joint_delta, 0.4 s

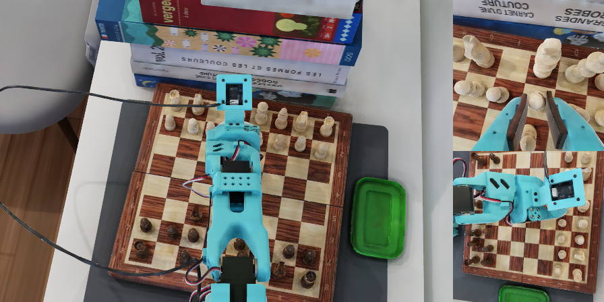R joints -6 -2 33 16 -88, 279 19 71, 70 8 -71, 11 -99 0, 11. Camera -83 12 831, 39 3 -92, 12 -99 2

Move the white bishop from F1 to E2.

R500502498505500515
